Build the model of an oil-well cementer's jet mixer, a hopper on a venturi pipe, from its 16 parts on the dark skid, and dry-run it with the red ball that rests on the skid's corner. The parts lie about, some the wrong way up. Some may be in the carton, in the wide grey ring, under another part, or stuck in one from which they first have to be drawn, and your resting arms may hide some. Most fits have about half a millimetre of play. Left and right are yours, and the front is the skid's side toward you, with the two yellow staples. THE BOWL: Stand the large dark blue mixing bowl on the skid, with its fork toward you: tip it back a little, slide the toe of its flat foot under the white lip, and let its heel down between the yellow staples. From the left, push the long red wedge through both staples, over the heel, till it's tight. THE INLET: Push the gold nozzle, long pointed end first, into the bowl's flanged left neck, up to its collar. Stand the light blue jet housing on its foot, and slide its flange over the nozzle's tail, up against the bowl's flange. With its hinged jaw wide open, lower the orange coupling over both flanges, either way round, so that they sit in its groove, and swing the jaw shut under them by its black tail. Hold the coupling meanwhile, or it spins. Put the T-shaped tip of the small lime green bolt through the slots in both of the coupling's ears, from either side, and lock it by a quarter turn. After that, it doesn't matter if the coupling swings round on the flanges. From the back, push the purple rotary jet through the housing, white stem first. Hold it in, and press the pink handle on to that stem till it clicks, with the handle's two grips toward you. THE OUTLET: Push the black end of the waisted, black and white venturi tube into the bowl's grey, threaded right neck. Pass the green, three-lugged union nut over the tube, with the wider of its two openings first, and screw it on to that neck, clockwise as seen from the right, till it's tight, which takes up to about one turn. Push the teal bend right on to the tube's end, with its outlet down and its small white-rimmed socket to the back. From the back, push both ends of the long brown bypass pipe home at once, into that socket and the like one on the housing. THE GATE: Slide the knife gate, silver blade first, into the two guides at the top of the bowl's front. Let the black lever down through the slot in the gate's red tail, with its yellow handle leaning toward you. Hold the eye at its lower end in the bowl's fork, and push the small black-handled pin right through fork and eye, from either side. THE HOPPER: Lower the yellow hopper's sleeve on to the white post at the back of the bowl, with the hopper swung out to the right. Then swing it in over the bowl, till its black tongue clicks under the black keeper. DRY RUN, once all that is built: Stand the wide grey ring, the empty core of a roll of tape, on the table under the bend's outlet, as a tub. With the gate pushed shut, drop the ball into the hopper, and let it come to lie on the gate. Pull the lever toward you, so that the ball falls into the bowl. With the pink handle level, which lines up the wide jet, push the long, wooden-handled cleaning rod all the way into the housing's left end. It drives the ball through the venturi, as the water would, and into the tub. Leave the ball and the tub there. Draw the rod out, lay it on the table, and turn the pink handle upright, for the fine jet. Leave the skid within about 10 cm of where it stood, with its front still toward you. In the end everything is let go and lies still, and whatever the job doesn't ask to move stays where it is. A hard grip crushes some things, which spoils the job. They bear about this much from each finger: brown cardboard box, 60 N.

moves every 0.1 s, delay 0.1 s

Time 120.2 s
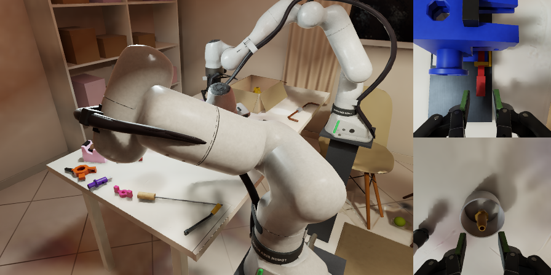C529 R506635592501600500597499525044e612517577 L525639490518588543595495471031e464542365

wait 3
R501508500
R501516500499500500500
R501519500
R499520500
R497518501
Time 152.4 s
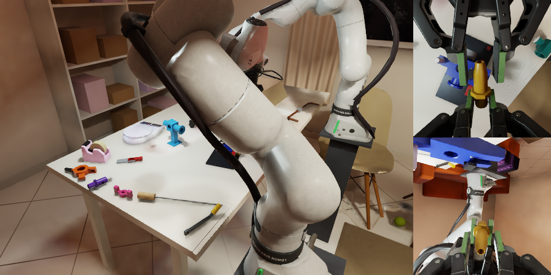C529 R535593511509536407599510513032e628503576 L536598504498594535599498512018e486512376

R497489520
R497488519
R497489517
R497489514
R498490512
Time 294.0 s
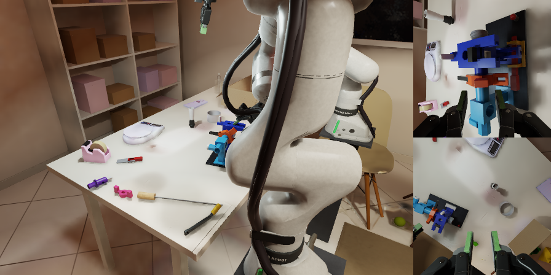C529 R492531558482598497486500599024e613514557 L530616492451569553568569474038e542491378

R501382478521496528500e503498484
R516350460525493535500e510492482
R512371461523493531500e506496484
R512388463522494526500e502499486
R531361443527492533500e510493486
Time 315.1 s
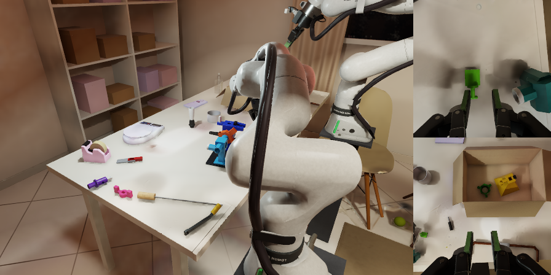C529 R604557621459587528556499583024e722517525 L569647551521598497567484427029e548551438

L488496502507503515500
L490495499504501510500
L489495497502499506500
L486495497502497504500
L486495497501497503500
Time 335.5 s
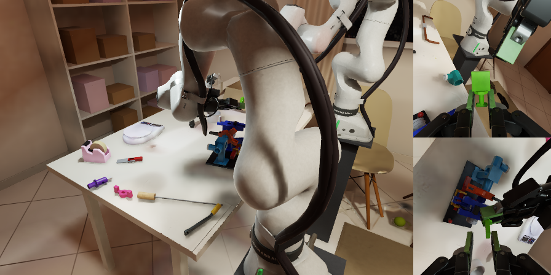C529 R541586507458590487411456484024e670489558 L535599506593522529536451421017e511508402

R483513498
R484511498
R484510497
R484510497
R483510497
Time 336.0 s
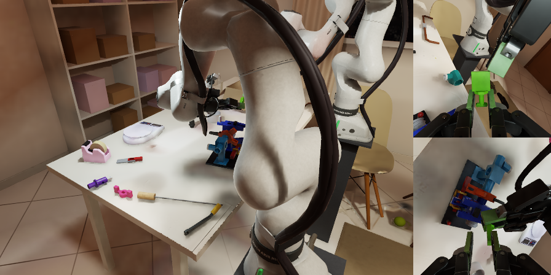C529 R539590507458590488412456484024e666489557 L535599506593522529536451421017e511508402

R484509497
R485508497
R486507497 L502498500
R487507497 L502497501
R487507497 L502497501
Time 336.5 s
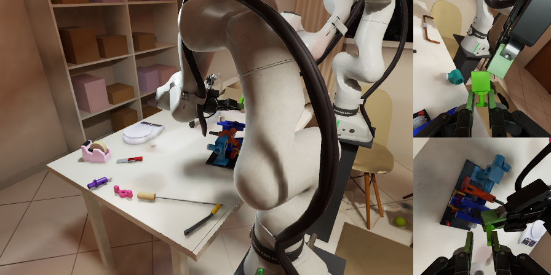C529 R538591507457590488412456484024e665489556 L535599506593522529537451421017e511508402

R487507497 L503497501
R488506497 L504497501
R489507498 L504497501
R490507499 L504497501
R492506500 L503497501
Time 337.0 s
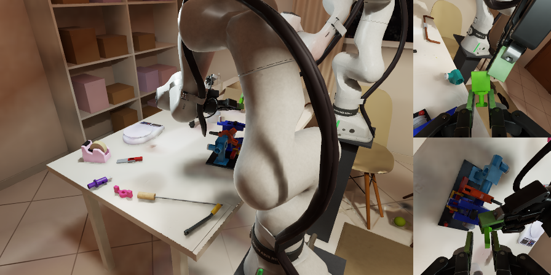C529 R537592506457589488412455484024e664490556 L535599506593522529536451421017e511508402

R495502499
R498496499 L495501498
R501494499 L495502498
R503494500 L495502498
R504495501 L496502498
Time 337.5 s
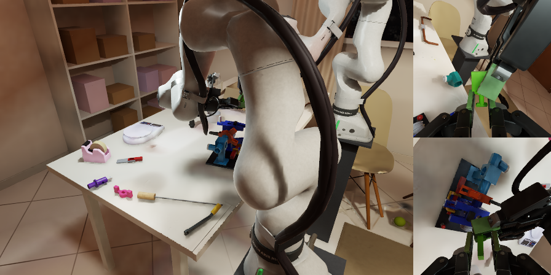C529 R534594506457589489412455485024e660490555 L536598506593522528536451420017e511508403

R504497502 L498502498
R505498503 L500501498
R505499503
R505500503 L501501498
R505501503
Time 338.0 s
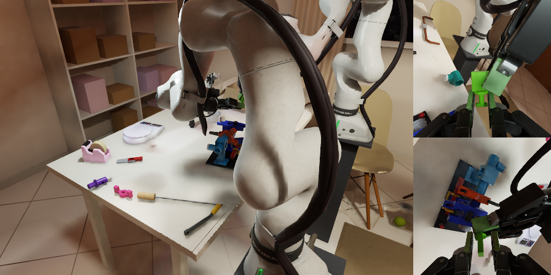C529 R534592506456589488412455485024e661490555 L535598506593522529536451421017e511508402

R504502502
R503501502
R502501501
hold
hold
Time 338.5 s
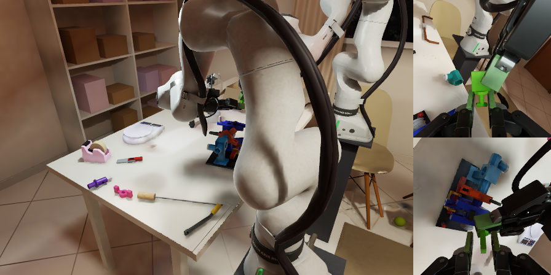C529 R535593506456589489412455485024e661490555 L535599506593522529536451421017e511508402

hold
hold
R499500500500500500476
R499500500500500500476
R499500500500500500479
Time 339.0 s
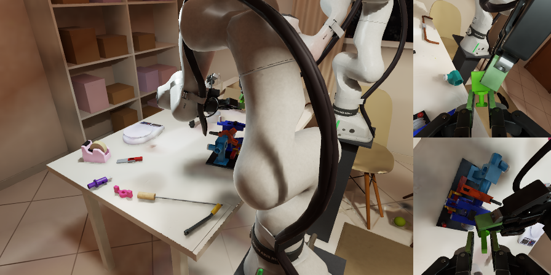C529 R535593506457589489412455485017e662490555 L535599506593522529536451421017e511508402

R499500500500500500488
R500501500500500499493
R500501500500500499493
R500501500500500499493
hold
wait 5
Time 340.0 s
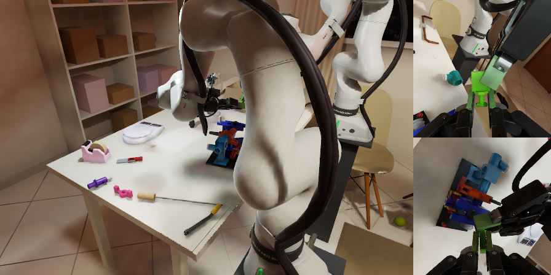C529 R535592506457589489412455485008e662490555 L536598506593522529536451421017e511508402

hold
hold
hold
hold
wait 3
L499501501500500500514
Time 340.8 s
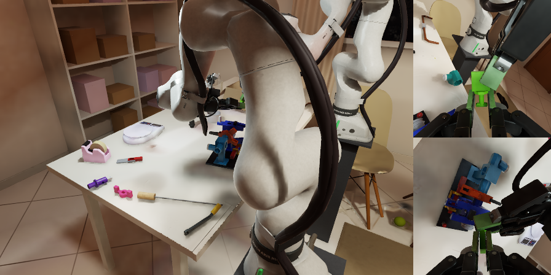C529 R535592506457590489412456485008e661490555 L536599506593522529536451421017e511508402

L499501501500500500513
L499500501500500500513
R498499498 L501500501500501500506
R498497497 L505499501
R498496497 L506499502
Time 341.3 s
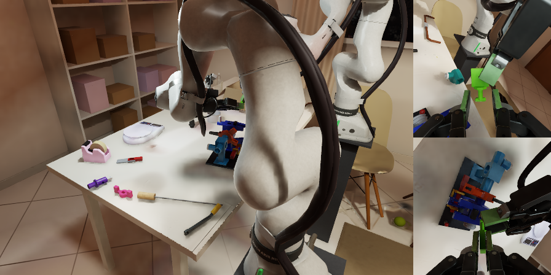C529 R536594507459590490411457485008e661490555 L534599506593523530537450421030e511508402

R498496497 L506499502
R497496497 L505499502
R497496497 L503499502
R498497498 L501499502
R498498499
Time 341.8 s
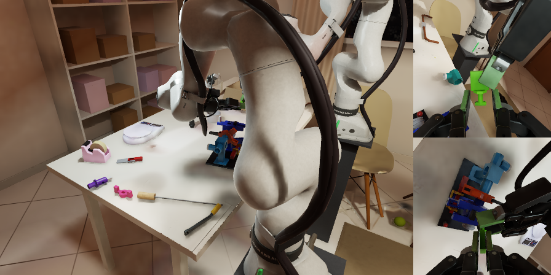C529 R535593506458590489411457485008e661490555 L535599506593523528536451421030e511508402

L489497498
L480496495
L481496495
L477495493
L478495493
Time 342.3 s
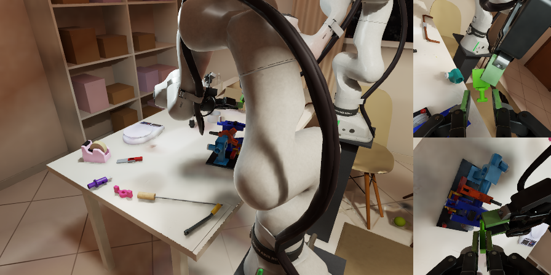C529 R535593506457590489412456485008e661490555 L533598505593523528536451420030e511508402

L479495494
L480496494
L483496495
L486497496
L487498497
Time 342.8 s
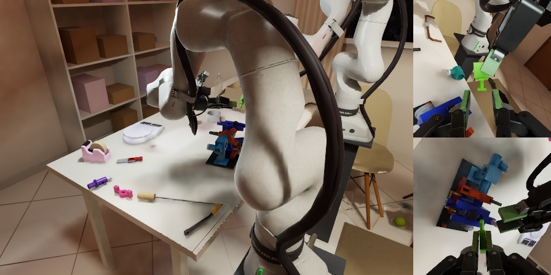C529 R535593506457590489412456485008e661490555 L526596503593524528537452421030e509508401

L488498497
L487498497
L489499497
L491499498
L494500498
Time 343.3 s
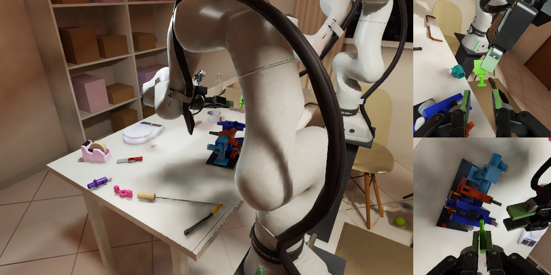C529 R535593506457590489412456485008e661490555 L523595502593524528537452421030e508508400

L495500499
L496500499
L496500499
L496500499
L497500499
hold
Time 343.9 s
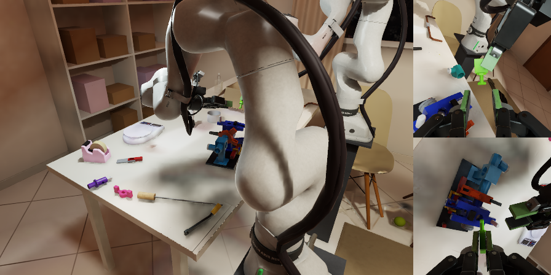C529 R535593506457590489412456485008e661490555 L521595502593523528536451421030e508509400

hold
hold
hold
R506497487505495503493 L498503501493498501496
R511494474510491506493 L496506501486497502500
R513493471511491506493 L495507502486496502500
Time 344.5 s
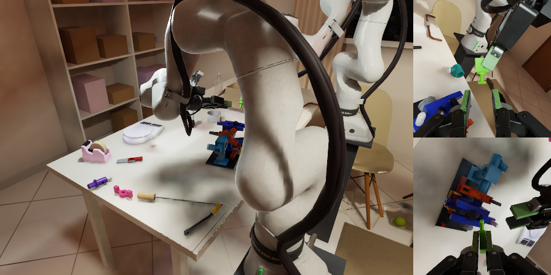C529 R535592505456589490413455481008e661490555 L521596501593523528536448423027e507509401

R517491464512490507493 L494509504483496504500
R518490463514489508493 L494511505481495505500
R515490472513491507493 L496510505483495505500
R516490471515491507493 L496510505482495505500
R516489471516490508493 L495511505480494506500
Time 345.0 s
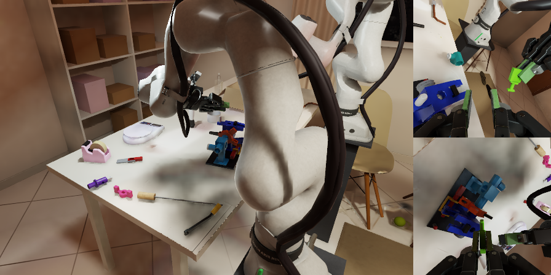C529 R540591492450586494421451463008e662490553 L519597501592529526539434436026e508509401

R513491476514492507493 L495510504483495506500
R514493472515492507493 L494510505482494506500
R513494469517491507493 L494510505481494506500
R510496472515493506493 L495509505484494506500
R501508484517492506493 L494510505482493506500
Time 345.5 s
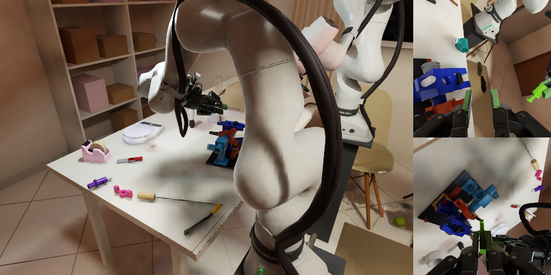C529 R546588480442582502432453444008e664490550 L516601502590539522545422456026e509509402

R491520498520491506493 L493511505479492507500
R485534511522490506493 L492512505477491507500
R484542516522490505493 L492512506477491507500
R487536513517493504493 L494510506483492506500
R487536514516493504493 L494511506483492506500
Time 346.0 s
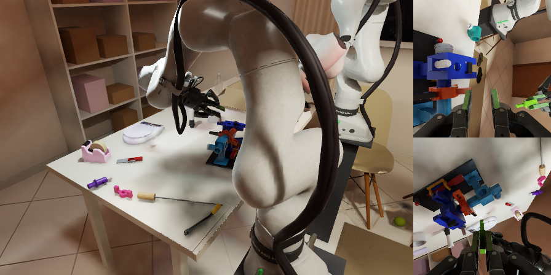C529 R545596480435575514445466423008e657491547 L514604502585550517552416485026e511509403

R486535516517492505493 L493512506482491507500
R487529514515493505493 L494511506485492506500
R488533515516493505493 L493511507485492507500
R487536517517492505493 L493512507483491507500
R489531514515493505493 L494511507486492506500
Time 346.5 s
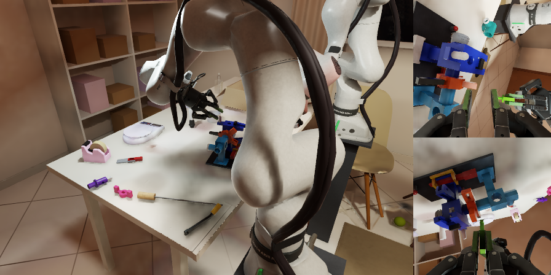C529 R542608486429567521456481412008e647494545 L511607502581558512557418509026e512509405

R489535515516492505493 L494511508485491507500
R488537516517491505493 L493512507484490508500
R489531513514493505493 L493510507486492507500
R493521508509496504493 L493510507485490508500
R496510501504498503493 L492512508483489508500
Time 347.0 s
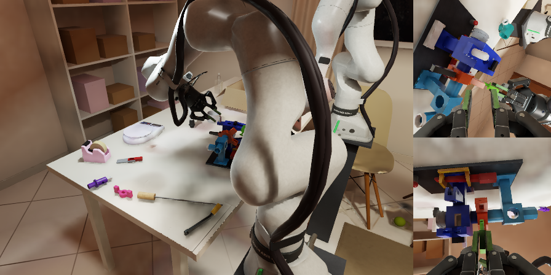C529 R538621492424560526466498406008e638498542 L509610502575565507560427532026e513510407

R497500497502499503493 L491513508481487510500
R496496497501499503493 L491514508480486510500
R497496498500499503493 L490514509480485511500
R497497499 L490514509480485511500
R498498499 L490514509480484512500
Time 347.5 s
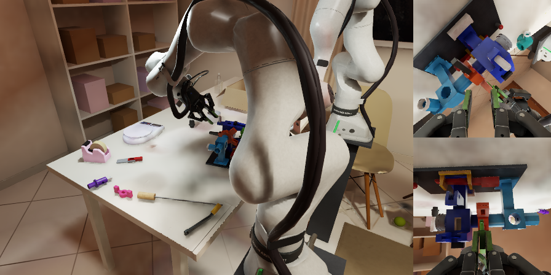C529 R538623492423558527467501405008e636500541 L506613502569573501559443557026e515512409

L490514509481484512500
L490513509482484512500
L490513509482483513500
L492510509488488510500
L493509509490489509500
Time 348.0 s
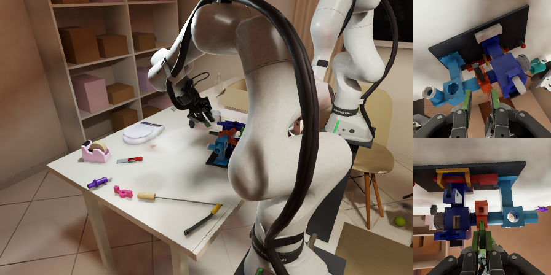C529 R538622492422557526468500405008e636500541 L502617503559580492551470581026e517514413

L493509508490490509500
L493509507490490508500
L494509507490490509500
L494508507489490509500
L495507506489490508500
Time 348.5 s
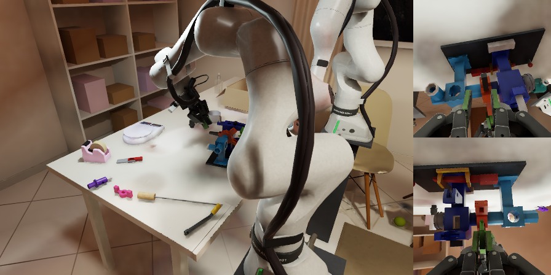C529 R537622492422557526468500405008e636500541 L500620504552585487540489591026e519516416

L497505506493493506500
L499503505497497503500
L500501504
L500499503
L501499503
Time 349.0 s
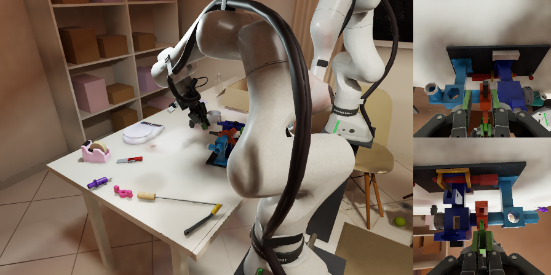C529 R538623492422557526468500405008e636500541 L498622505547587484532501595026e520519418

L501498503
L502499502
L502500502
hold
hold
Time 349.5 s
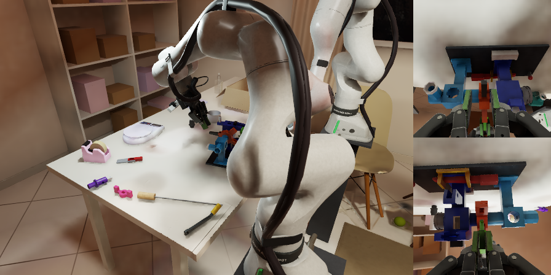C529 R538623492422557526468500405008e636500541 L498622505547587483532501595026e520519418

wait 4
L505506500
L509512500
L512516500
L513517500
L511514501
L510512500
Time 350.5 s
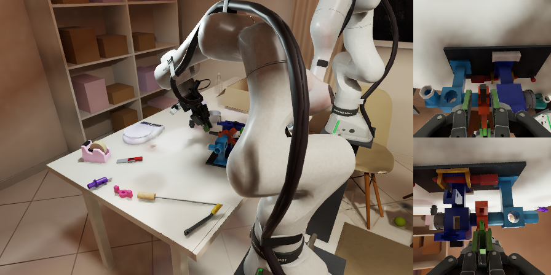C529 R538623492422557526468500405008e636500541 L501626505546587481534502594026e521520420

L508510500503499500500
L508510499503499500500
L509510499503499500500
L509511498503499500500
L508509499503499499500
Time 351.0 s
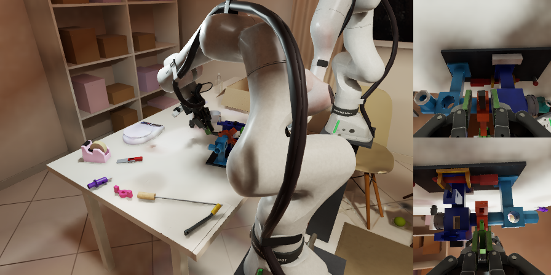C529 R538623492422557526468500405008e636500541 L502628505546587481534503594026e522520420

L507506499503499499500
L506504500503499499500
L505503501503498499474
L505502501503498499474
L506502501503498499477
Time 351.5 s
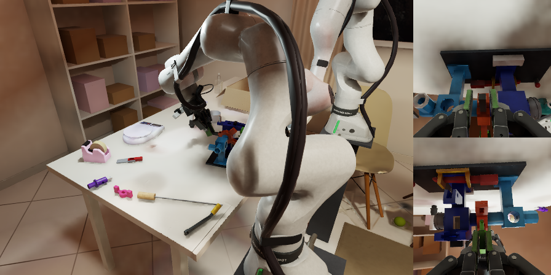C529 R538623492422557526468500405008e636500541 L503630504545587481535503594023e522520421

L506501500503499499487
L506500499502499499489
L505498499501499499489
L505498499501499499489
L505498499
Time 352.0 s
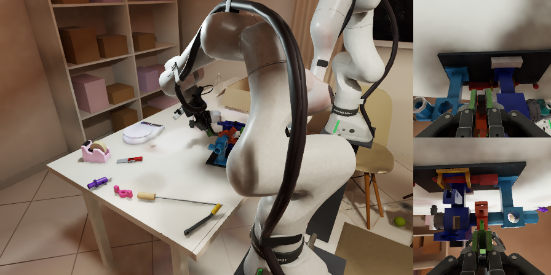C529 R538623492422557526468500405008e636500541 L503631505545588484533500594011e522520420

L505498499
L505498500
L504498500
L504498500
L504498500
L504498500
L504498500
L504498500
L504498500
L504498500
L504498500
R497503501 L504498500
R495506502 L504498500
R493508503 L504498500
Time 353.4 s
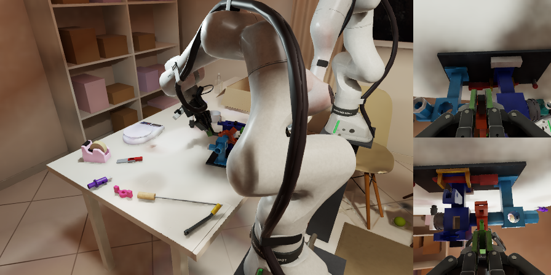C529 R538623492422557526468500405008e636500541 L503631505545588485533500594011e522519419

R491510503 L504498500
R489510503 L504498500
R489510502 L504498500
R489510502 L504498500
R491507501 L504498500
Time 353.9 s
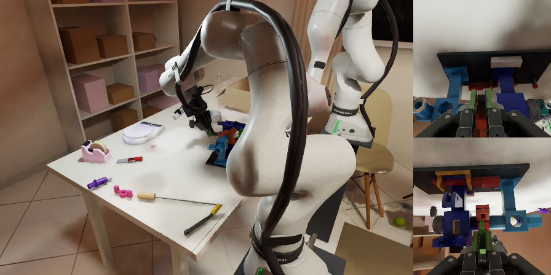C529 R536625493422557526468500405008e634501541 L503631505545588485533500594011e522519419

R493505500 L504498500
R495503500 L504498500
R495502500 L504498500
R496502500 L504498500
R496502500 L504498500
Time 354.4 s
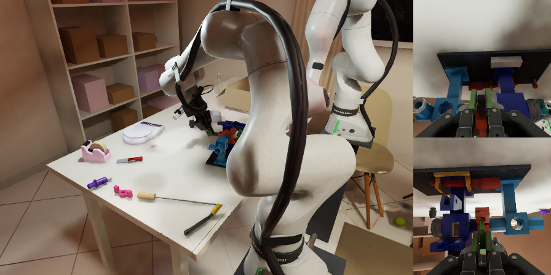C529 R534626494422557526468500405008e632502541 L503631505545588485533500594011e522519419

R498502500 L504498500
L504498500
L504498500
L504498500
L504498500
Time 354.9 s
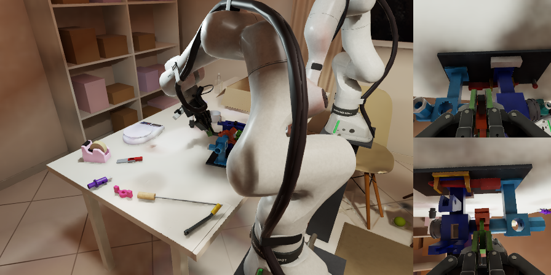C529 R534627494422557526468500405008e631502540 L503631505545588485533500594011e522519419

L504498500
R500498499500499496493 L504498500
R499497499500498493493 L504498500
R498496501501499494493 L504499500
R499496502501499495493 L504499500
R500497502501500497493 L504499499
R500499502 L504499499
